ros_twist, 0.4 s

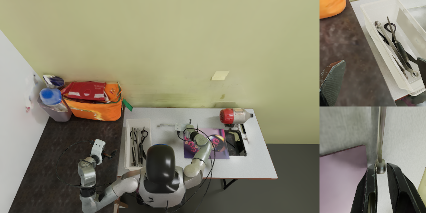R 413 -196 20, 57 -7 -82, 82 -6 57, 11. L 161 280 255, 73 -33 -60, -37 -93 5, 82. Camera -152 21 1124, 56 -1 -83, 0 -100 1

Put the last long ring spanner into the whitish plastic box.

right_twist: {linear: {x: -0.055, y: -0.004, z: 0.002}, angular: {x: 0.00, y: 0.00, z: 0.00}}
right_gripper: {position: 0.000}
left_twist: {linear: {x: 0.000, y: 0.000, z: 0.000}, angular: {x: 0.00, y: 0.00, z: 0.00}}
left_gripper: {position: 0.082}
